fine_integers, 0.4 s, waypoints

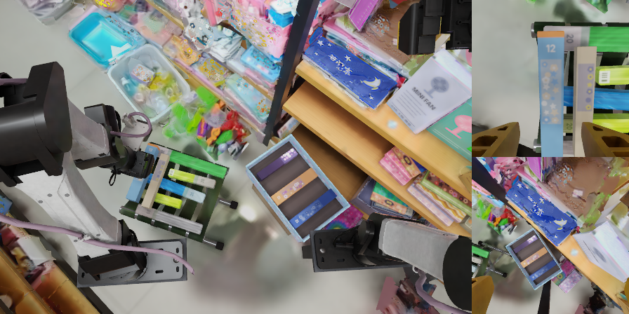R 273 -279 308, 45 -2 -89, -2 -100 1, 94. L 246 266 -123, 19 -4 -98, -35 -94 -3, 44. Camera -2 27 704, 28 -2 -96, -6 -100 0
27287,-27921,30783,30406,-340,7289,9400,24552,26618,-12259,30704,-5577,3106,4437

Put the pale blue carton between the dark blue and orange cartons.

27292,-27911,30804,30405,-331,7304,9400,24309,26749,-13054,30418,-5636,3072,4498
